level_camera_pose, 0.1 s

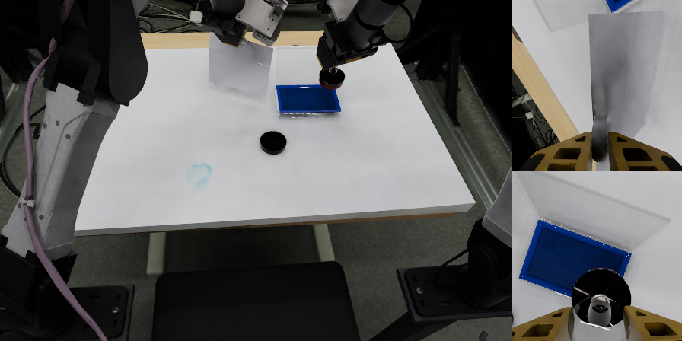R 171 426 586, -16 92 36, 91 0 42, 32. L -20 415 638, 17 93 34, -40 38 -84, 8. Camera 549, 3 80 60, 100 -4 0
R543606396484592536591500542032 L495604409517593534460538416008

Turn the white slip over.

R543606396484592536591500542000 L495604409517593534460538416000
